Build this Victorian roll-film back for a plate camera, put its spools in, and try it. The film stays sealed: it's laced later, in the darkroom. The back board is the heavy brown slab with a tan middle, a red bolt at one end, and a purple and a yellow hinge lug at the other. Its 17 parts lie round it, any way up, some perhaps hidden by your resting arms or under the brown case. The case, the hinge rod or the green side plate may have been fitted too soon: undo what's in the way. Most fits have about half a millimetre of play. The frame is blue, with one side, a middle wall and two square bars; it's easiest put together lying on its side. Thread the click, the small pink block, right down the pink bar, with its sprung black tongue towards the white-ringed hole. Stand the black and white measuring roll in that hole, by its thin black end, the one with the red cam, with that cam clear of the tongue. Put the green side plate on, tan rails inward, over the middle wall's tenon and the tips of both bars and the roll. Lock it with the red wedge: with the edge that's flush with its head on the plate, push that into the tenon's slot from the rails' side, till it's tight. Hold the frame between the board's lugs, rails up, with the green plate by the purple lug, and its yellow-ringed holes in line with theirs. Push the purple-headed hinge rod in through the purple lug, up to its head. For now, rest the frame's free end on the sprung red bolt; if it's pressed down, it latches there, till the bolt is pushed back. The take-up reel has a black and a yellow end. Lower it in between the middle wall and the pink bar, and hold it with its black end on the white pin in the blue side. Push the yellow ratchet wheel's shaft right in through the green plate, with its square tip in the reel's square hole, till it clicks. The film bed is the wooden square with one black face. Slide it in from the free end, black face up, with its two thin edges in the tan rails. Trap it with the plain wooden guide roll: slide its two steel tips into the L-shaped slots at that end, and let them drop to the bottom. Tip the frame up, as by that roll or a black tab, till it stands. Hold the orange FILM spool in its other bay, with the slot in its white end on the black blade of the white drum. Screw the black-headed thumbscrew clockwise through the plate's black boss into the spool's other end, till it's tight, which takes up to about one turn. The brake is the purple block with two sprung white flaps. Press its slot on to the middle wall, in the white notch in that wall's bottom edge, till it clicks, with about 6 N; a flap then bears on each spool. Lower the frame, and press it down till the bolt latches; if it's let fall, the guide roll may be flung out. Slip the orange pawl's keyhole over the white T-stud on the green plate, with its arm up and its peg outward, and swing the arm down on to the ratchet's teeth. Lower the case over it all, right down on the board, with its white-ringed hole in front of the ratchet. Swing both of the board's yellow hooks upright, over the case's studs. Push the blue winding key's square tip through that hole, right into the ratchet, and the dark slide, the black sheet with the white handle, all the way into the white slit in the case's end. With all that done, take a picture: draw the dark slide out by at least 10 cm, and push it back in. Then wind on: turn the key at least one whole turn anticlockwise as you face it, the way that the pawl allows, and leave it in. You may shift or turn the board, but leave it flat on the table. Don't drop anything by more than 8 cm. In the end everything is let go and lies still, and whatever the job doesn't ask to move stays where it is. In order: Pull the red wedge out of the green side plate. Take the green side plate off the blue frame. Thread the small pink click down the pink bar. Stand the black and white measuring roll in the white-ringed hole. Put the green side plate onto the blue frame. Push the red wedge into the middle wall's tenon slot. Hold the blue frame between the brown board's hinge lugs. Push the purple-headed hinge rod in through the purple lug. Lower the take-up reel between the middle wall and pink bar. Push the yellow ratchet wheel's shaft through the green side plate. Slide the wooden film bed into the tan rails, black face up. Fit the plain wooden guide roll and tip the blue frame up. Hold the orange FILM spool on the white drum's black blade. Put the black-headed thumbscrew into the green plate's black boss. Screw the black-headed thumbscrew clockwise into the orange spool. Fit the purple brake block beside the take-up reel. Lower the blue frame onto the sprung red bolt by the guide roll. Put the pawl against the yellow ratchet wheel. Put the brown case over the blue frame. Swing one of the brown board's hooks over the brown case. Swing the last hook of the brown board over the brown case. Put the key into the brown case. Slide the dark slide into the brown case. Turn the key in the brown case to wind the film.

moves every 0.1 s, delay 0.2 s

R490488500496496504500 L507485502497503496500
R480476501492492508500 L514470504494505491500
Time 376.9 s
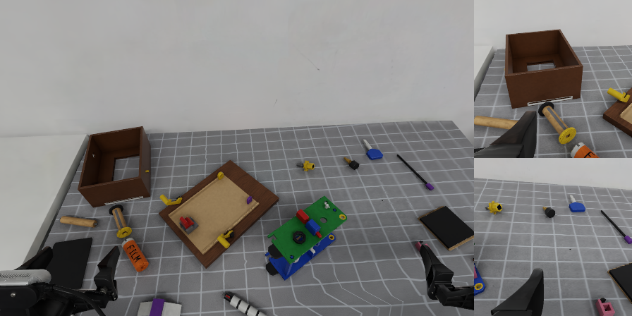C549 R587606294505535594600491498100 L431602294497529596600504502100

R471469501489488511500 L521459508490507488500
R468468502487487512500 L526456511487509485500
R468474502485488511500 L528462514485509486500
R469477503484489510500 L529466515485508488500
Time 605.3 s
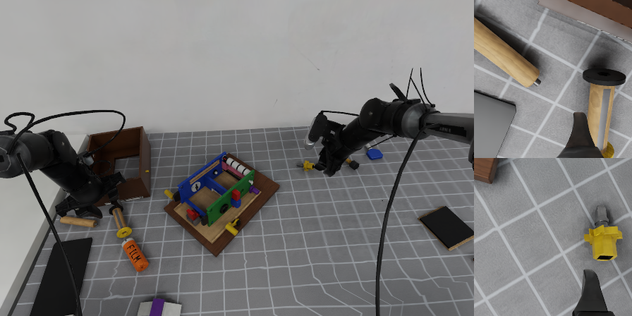C549 R550633367474592531545483588037 L417635330508599507584490553039

L500503500
L501506500
L502507500
L502508500
L502508501
L502507501
L502507501
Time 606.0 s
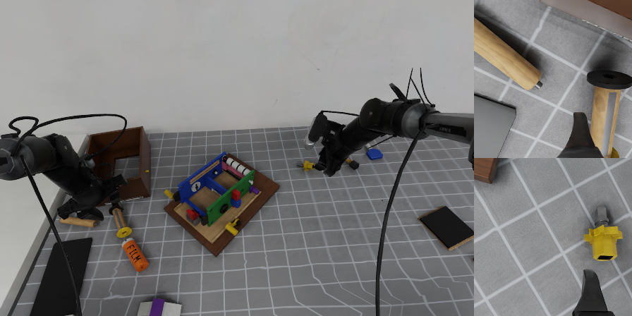C549 R550633367474592531545483588037 L417637330508599507584490554039

L502507501
L502506501
L502507501
L503508501
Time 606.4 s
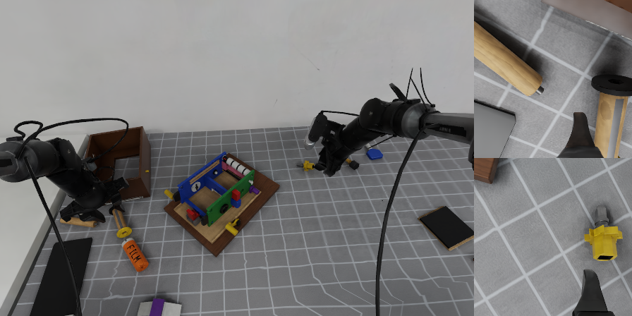C549 R550633367474592531545483588037 L417640330507600506584490554039

L503507501
L504507501
L504507502
L504507502
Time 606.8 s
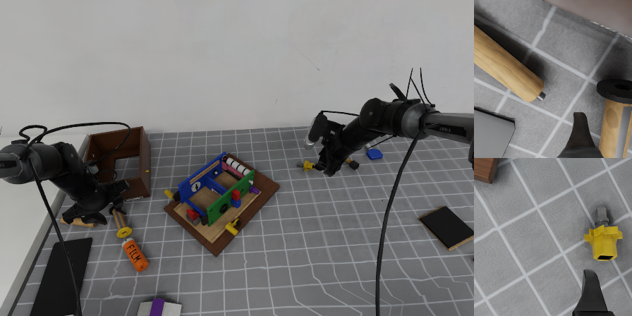C549 R550633367474592531545483588037 L417642330507600506584490554039

L504506501
L505505501
L505503501
L505501501
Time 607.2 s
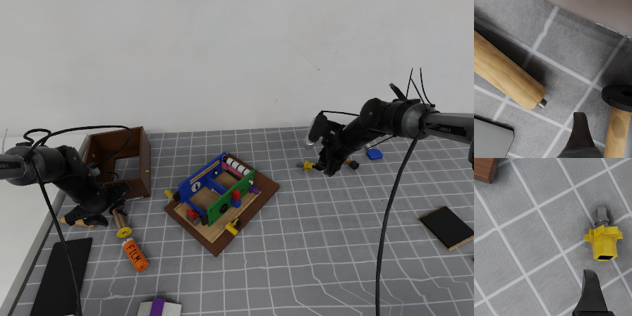C549 R550633367474592531545483588037 L417644330507600506583491554039

L505500501
L505500501
L504500501
L502500501
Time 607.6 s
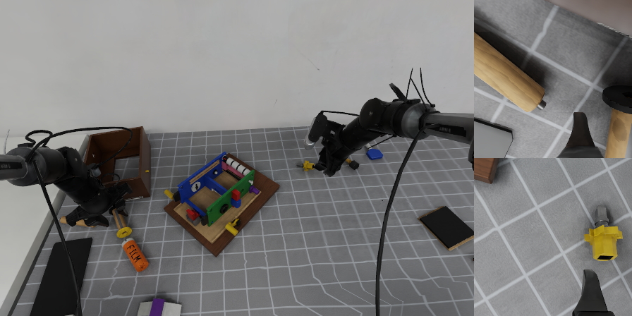C549 R550633367474592531545483588037 L417645330507600506583490554039

hold
L500500500500499500461
L500500500500499500461
L500500500500499500477
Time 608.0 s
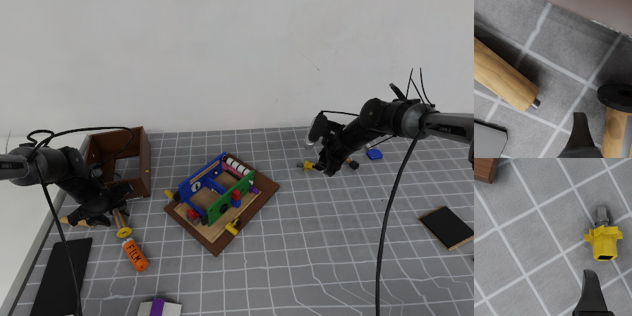C549 R550633367474592531545483588037 L418645330508599507584490554032

L500500500500500500482
L500500500500500500482
L500500500500500500482
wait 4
L500497500
R499502501 L500494500
R499503501 L501491500
R499503501 L501488500
R498503501 L500486501
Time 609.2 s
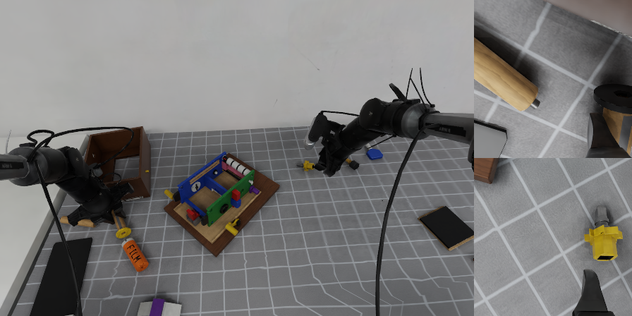C549 R550634367474592530545483588037 L418645330508599507584490554019

R498503502 L500485502
R498503502 L499485503
R498502503 L501485503501499500490
R498501503 L502485504
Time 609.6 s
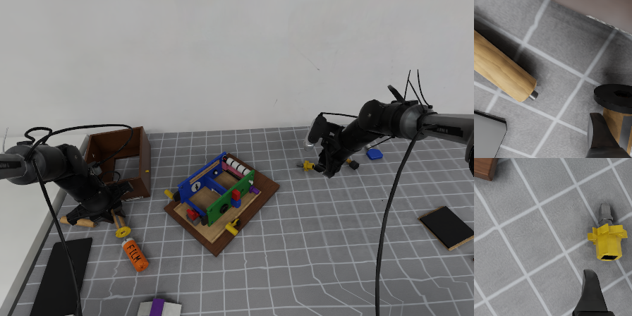C549 R550635367475592529545484588037 L419643330508599506583490554019

R498500504 L504486504
R499500504 L504486504
R499500504 L504486504502499500490
R499501504 L504486504
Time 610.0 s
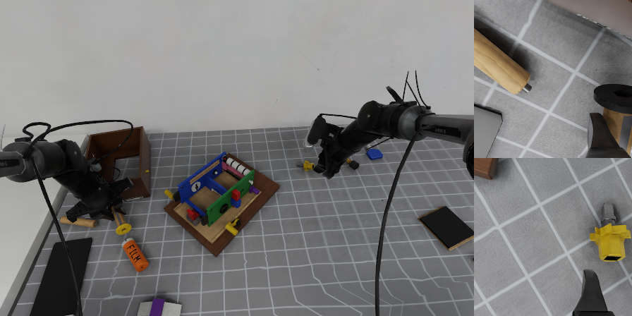C549 R550636367475592529545485588037 L420641331508599506583490555019

R498501504 L504486505
R498501503 L505486504501499499490
R498501502 L505485504
R499501502 L505485504
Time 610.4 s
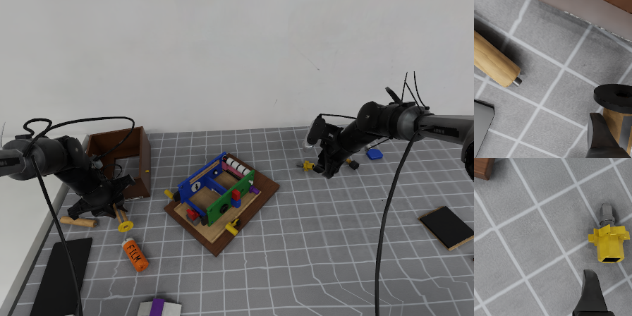C549 R550636367475592530545484588037 L421638331508599507583489555019

R499501502 L506485505
R499501502502500500500 L506485505502499499490
R499501502 L505486504
R499501502 L506486504
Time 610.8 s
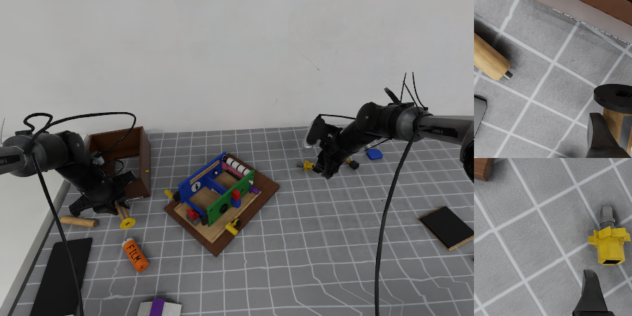C549 R550636368475592530545484588037 L423636332509599507582488556019

R499503500 L506487504502499499490
R499504499 L507487505
R499504498 L507487505502498499490
R500504499 L507487505
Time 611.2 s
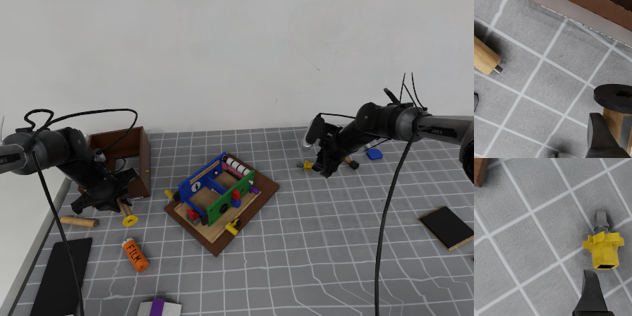C549 R550636369475591532546482587037 L425634333510599508582487556019

R500503499 L507487505
R500503499 L507487505502499499490
R500503499 L507486504
R500503500 L507486504502499499490
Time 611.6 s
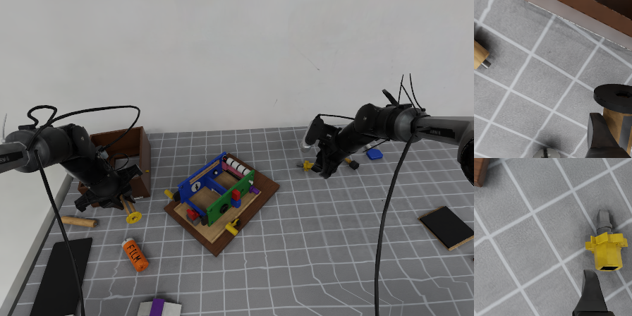C549 R549637368475591532546483587037 L427633334510599509581486557019

R500503500 L507486505
R500503499 L508487505502498499490
R499502500 L508487504
L507487504502498498490
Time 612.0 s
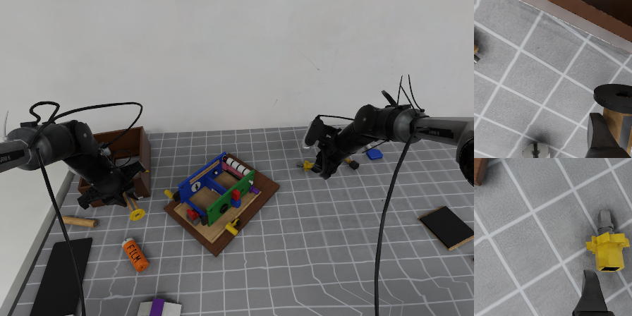C549 R549638369475591532546482587037 L430631334511599510581485557019

R499502500 L507486505
L506487504
R500501501 L507488504
R500501501 L507488504502499499490
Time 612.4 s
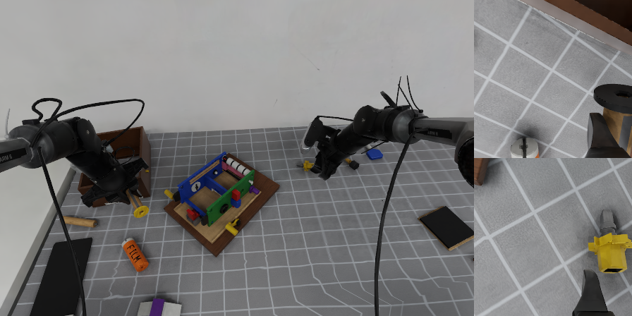C549 R549638368475591531546483587037 L432629335512599511579484559019

R500501501 L508488505
R500501501 L508488505502498499490
R499501501 L508488505
R499501501 L508488504
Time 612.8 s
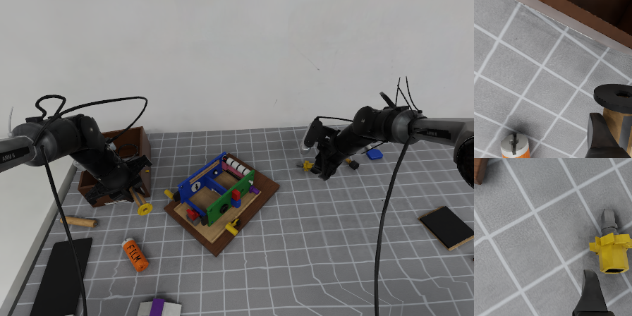C549 R549639368475592531546483587037 L434628336512599511579483559019

R499501501 L508487504502499499490
R500501501 L508487504502499498490
R500501502 L508488505502499498490
R499501502 L508488505502499499490
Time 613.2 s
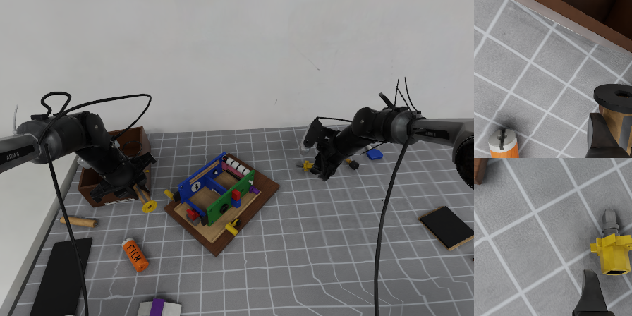C549 R549639369475592531545483587037 L437627337513598512578482560019

R499501502 L508488504502498499490
R499500502 L508488504
R499499503 L508488504
R499499503 L508487505502499499490
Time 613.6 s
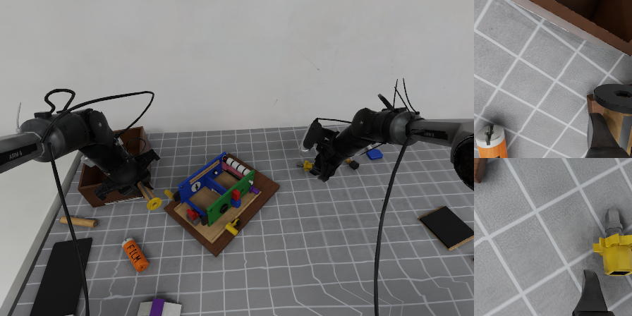C549 R549640368475592531545483587037 L440626338514598513577481561019

R499500503 L506488504
R499499503 L506489504502499499490
R499499502 L507489504
R499500502 L509488504502499498490
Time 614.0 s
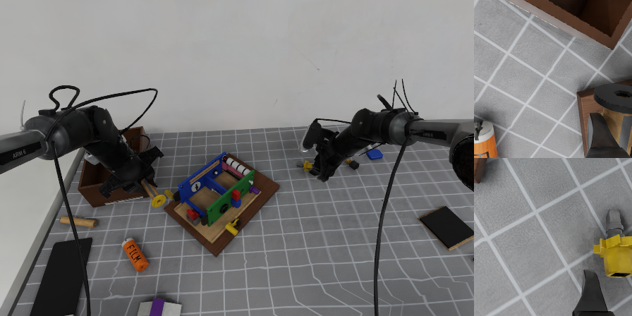C549 R549641369475592531545483587037 L442625339514598514576480561019

R499500502 L509488504502498498490
R499501502 L509488504502498499490
R500501502 L509488505502499499490
R500500502 L508488505502499499490
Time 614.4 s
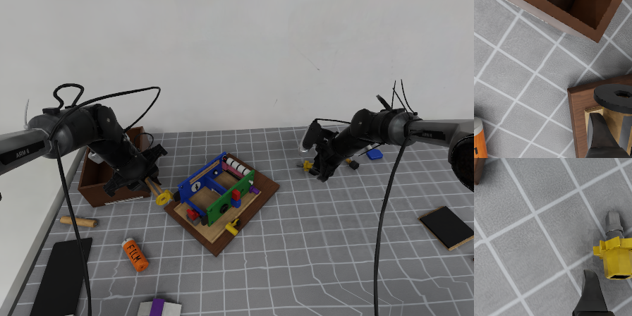C549 R549641369475592531546483587037 L445624339515598515575479562019

R499500502 L508488505
L508489504502499499490
R499500502 L508490504
R500501501 L508490504502499499490
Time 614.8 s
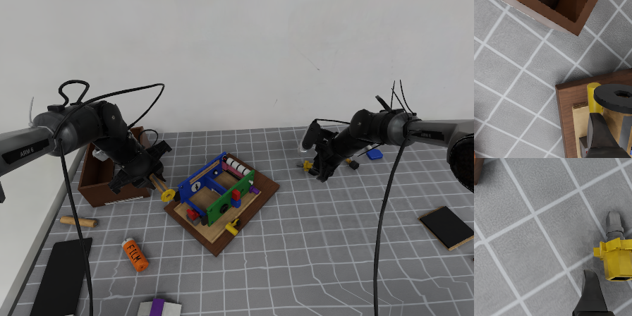C549 R549641369475592531545483587037 L447623341516597516574477563019

R500501501 L508490504502498498490
R500502501 L508490504
L508489505
L507489505
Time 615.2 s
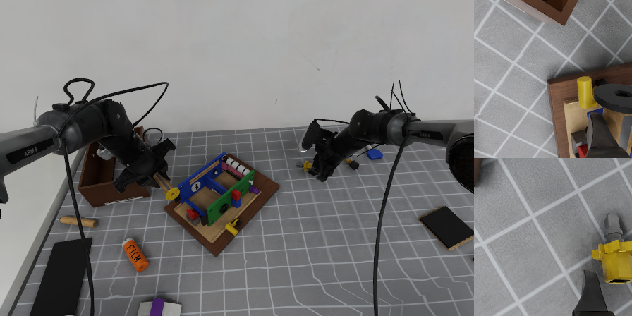C549 R548641369475592531545483587037 L450622341517597516574477564019

R499501501 L508491504502499499490
L508492504
L508492504502499499490
L508491505
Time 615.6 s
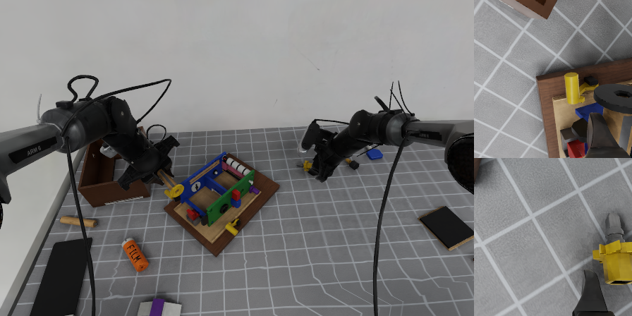C549 R548642370475592531546483587037 L452621342517597518573475564019

L508491505502498499490
R500501500 L508491506502498498490
L508491506
L508492507
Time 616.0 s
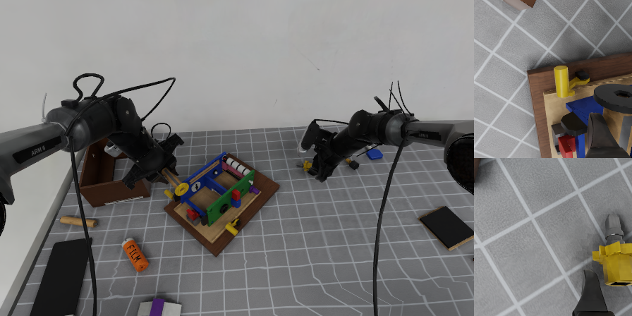C549 R548642370475591531545483587037 L455620342518597519572474565019

R500501500 L509492506502499499490
L509493505
L509493505501498499490
R499501500 L508493506
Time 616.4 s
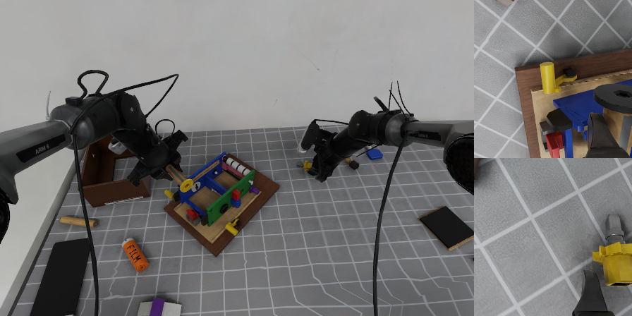C549 R548642370475591531546483587037 L458618344519596520571472565019

L508493505502499499490
L507494505
L506494505502499499490
L507493506
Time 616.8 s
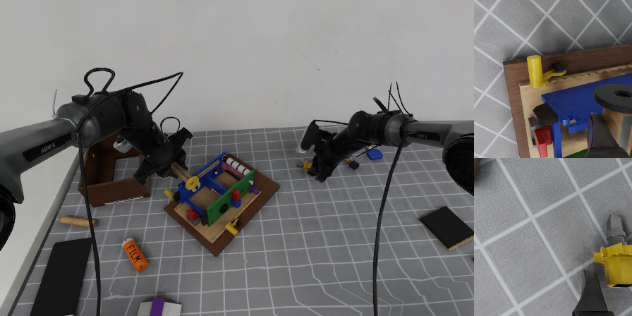C549 R548642370475592531545483587037 L461618345520596521569471566019

L508493507
L509493507502499499490
L509494507
L508495507502498499490
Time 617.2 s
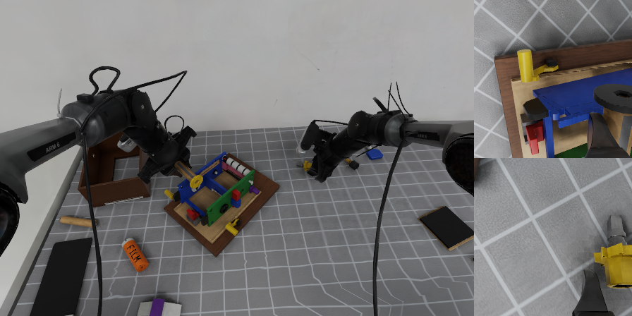C549 R548643370475592531545483587037 L463617345520596522569470566019

L508494507
L508494507502498499490
L508493507503499499490
L508494507503499499490
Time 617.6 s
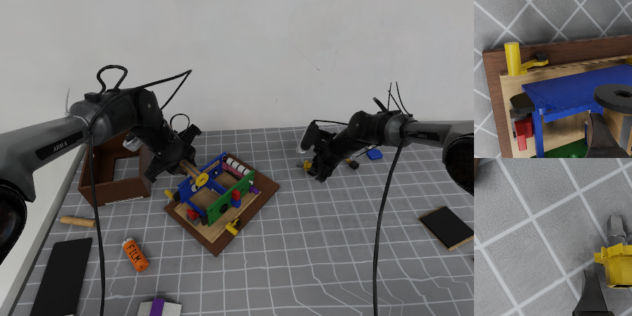C549 R548643370475592531545483587037 L466617346521595522567470568019

L508494508503499499490
L508493508503499499490
L508493508503499499490
L508493508503499499490
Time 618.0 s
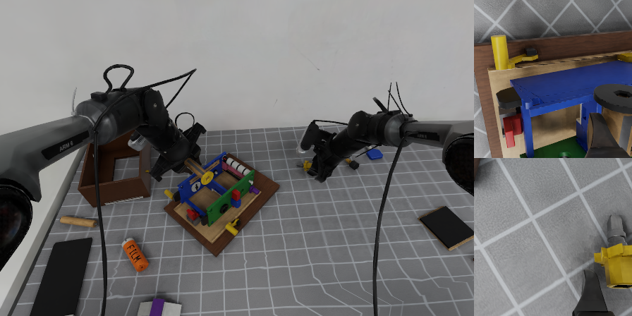C549 R548643370475591531545483587037 L469616347522595523566468568019

L508493508503499499490
L507494508
L507495508
L507495508503499500490
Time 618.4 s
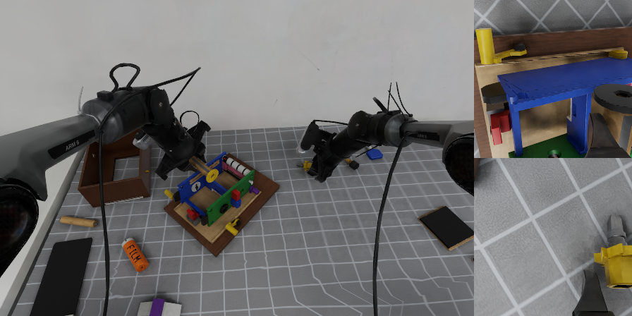C549 R548643370475591531545483587037 L471616348523594524565467568019

L508496508503498500490
L508495508503498499490
L508495508503499499490
L507495508503499499490
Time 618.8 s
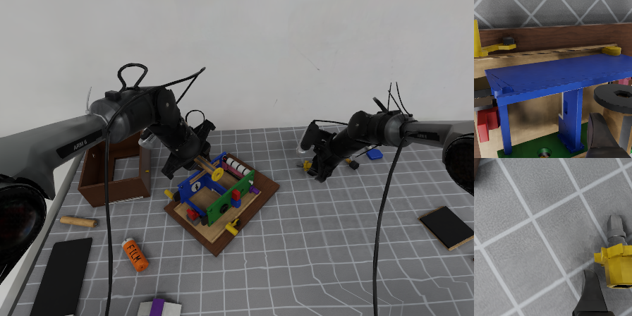C549 R548643370475591531545483587037 L474616349523594525564466569019

L508496508503499499490
L508496508503499499490
L508496509503499500490
L508495509503499500490
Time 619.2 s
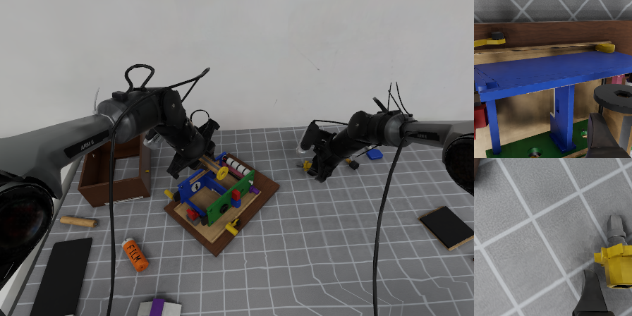C549 R548643370475591531545483587037 L477617350524594526563465570019

L508495508503499499490
L508495508503499499490
L508495508503499499490
L509495508503499499490
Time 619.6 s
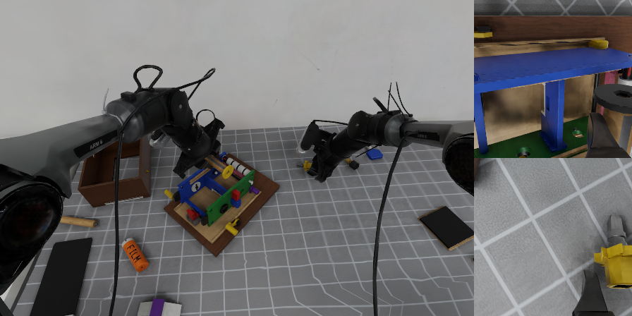C549 R548643370475591531545483587037 L480617351524593527562464570019

L506495507
L505497507
L504499507
L505500508503499500490
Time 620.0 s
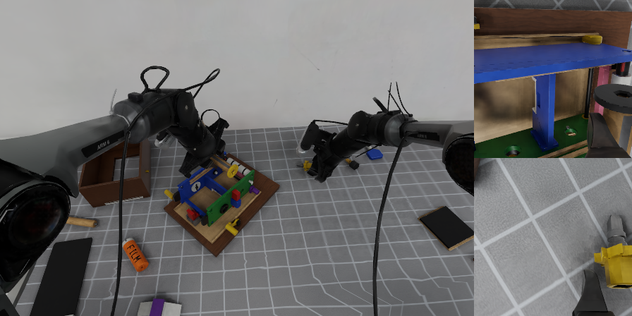C549 R548643370475591531545483587037 L482618351525593527560463571019

L506501508503499500490
L506501508503499500490
L506500507503500499490
L503498507503500499490
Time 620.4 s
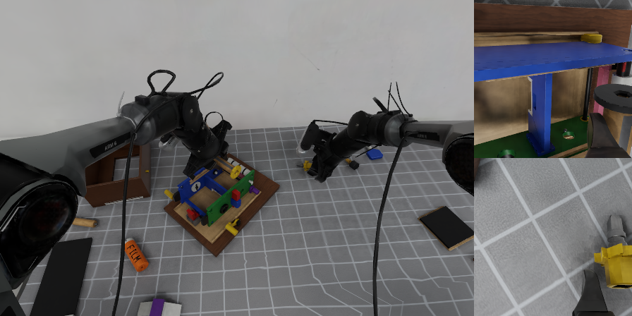C549 R548643370475591531545483587037 L484620352525593528560463571019

L501499506
L500502505
L499505503
L498507502
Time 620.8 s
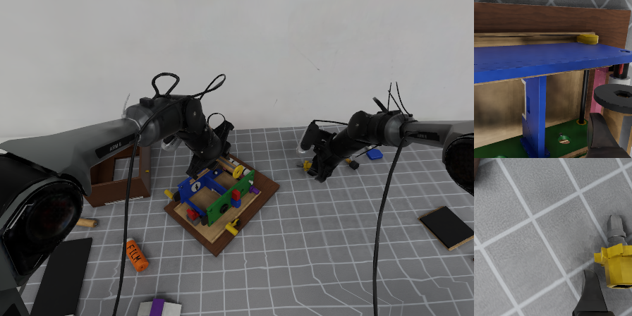C549 R548643370475591531545483587037 L485621353525592530559461571019

L498505502
L499501502
L499499502
L499498502
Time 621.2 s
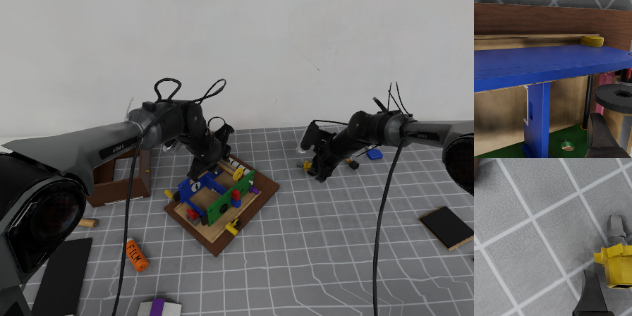C549 R548643370475591531545483587037 L485623353525592530559461571019

L499498502
L499498502
L499498502
L499498502
L499498502
L499498501
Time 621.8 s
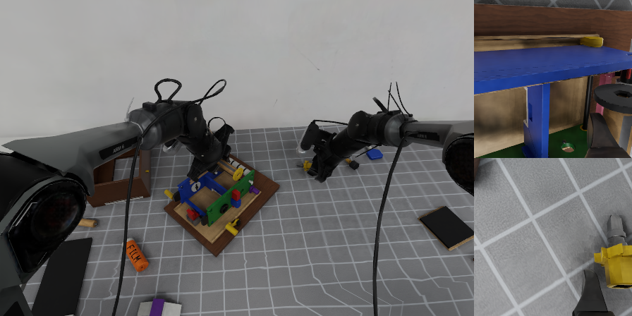C549 R548643370475591531545483587037 L485623354525592530559461570019

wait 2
R500501500500500500463
R500500500500500500463
R500500500500500500479
R500500500500500500483
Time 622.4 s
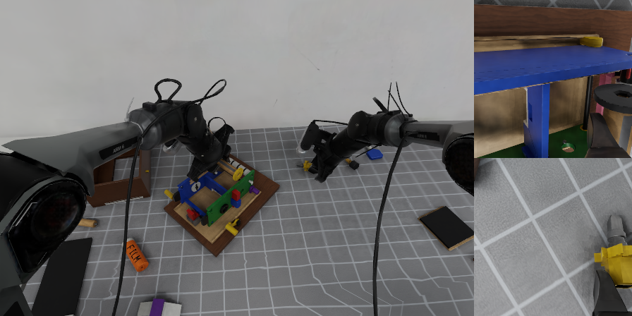C549 R548643370475591531545483587019 L485623354525592530560461570019

R500500500500500500483
R500500500500500500483
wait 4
R500493500
R500487500
R492475493502503500490
R484464486504505500490
R475458477507508501490
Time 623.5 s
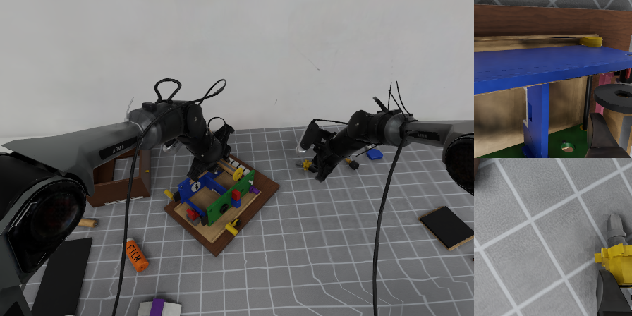C549 R548641370474591532546482587017 L485623354525592530560461570019

R471459472509510502490
R470461469510510505490
R470461468511509508490
R471468470510506509490
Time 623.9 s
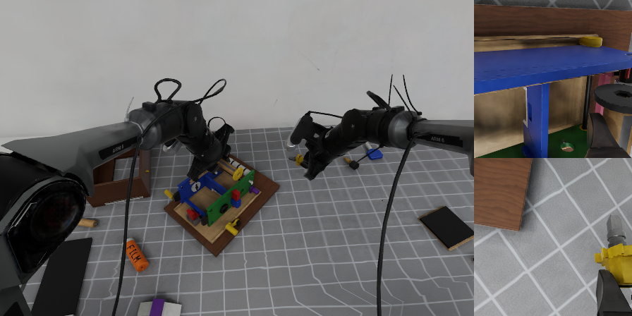C549 R539628362476588540554478581017 L485623354525592530560461570019

R471475473508504510490
R475481477506502509490
R473489478505500510490
R469496478504498510490
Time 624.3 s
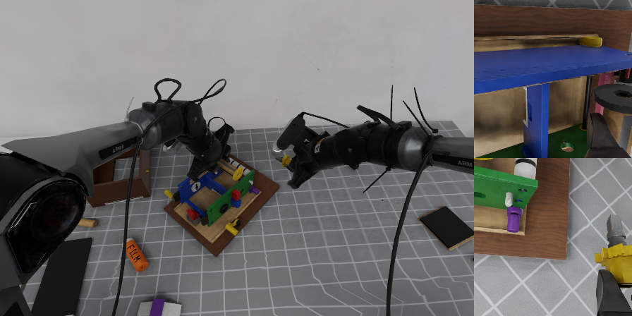C549 R528619352470581550561476575017 L485623354525592530560461570019

R470499480504497510490
R473500481503499509490
R479500484503499507490
R483500486503500506490
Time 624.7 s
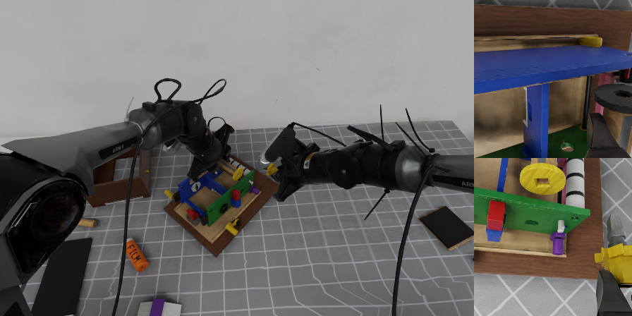C549 R518619345461576552562480576017 L485623354525592530560461570019

R487500488503500505490
R489500490502501504490
R494498494502501503490
R496499495502502502490
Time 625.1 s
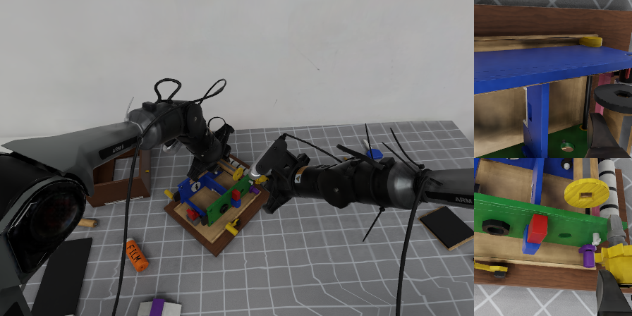C549 R512620340456572553562482576017 L485623354525592530560461570019

R497500494
R497501493502502501490
R497502493
R497502493
